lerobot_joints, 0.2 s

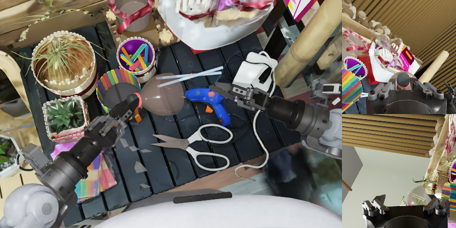R joints -41 35 -49 79 113 -7 -65, 359 -89 270, 41 90 12, 23 3 -97, 86. L joints 93 -47 -12 -108 -70 0 21, 347 89 260, 69 -70 -19, -35 -55 75, 29. Camera 90 34 1160, 24 -3 -97, -11 -99 0
{"right_j1.pos": -40.6, "right_j2.pos": 35.2, "right_j3.pos": -48.7, "right_j4.pos": 79.5, "right_j5.pos": 113.1, "right_j6.pos": -6.9, "right_j7.pos": -65.4, "right_grip.pos": 96, "left_j1.pos": 92.9, "left_j2.pos": -47.3, "left_j3.pos": -12.0, "left_j4.pos": -107.6, "left_j5.pos": -69.5, "left_j6.pos": -0.4, "left_j7.pos": 21.0, "left_grip.pos": 32}

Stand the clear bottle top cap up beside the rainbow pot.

{"right_j1.pos": -41.2, "right_j2.pos": 34.5, "right_j3.pos": -48.5, "right_j4.pos": 79.8, "right_j5.pos": 113.4, "right_j6.pos": -6.5, "right_j7.pos": -65.7, "right_grip.pos": 100, "left_j1.pos": 91.1, "left_j2.pos": -46.2, "left_j3.pos": -10.4, "left_j4.pos": -113.0, "left_j5.pos": -64.4, "left_j6.pos": 4.2, "left_j7.pos": 9.5, "left_grip.pos": 0}
